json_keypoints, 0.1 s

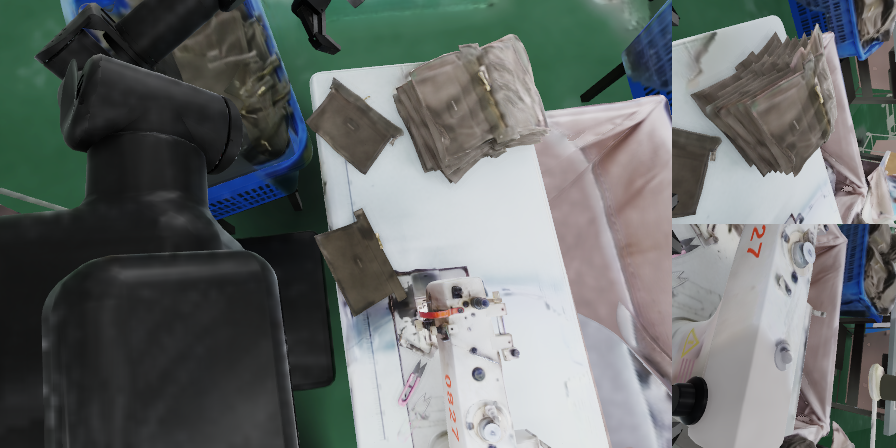R 260 -328 215, 80 21 -57, 27 -96 1, 107. L 252 529 202, 71 -41 -57, -49 -87 2, 107. Camera 161 40 834, 2 18 -98, 99 -11 0
{"right": {"points": [164.5, -353.8, 282.7, 243.0, -267.0, 214.0, 277.0, -389.0, 215.5]}, "left": {"points": [166.4, 578.3, 270.8, 220.5, 473.4, 203.9, 282.5, 583.8, 200.7]}}

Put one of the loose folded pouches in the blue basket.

{"left": {"points": [163.2, 570.8, 268.5, 222.7, 474.3, 197.1, 273.9, 581.8, 193.7]}}
